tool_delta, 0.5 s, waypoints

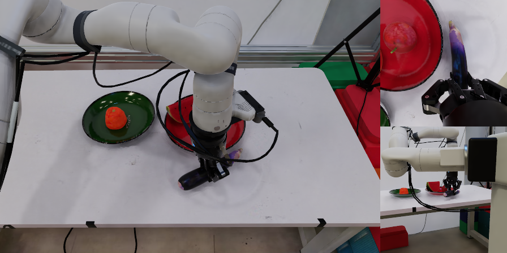R 37 593 349, 2 100 1, 47 0 -88, 35. Camera 627, -1 76 65, 100 2 0

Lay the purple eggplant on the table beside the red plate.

R499499516500500500521
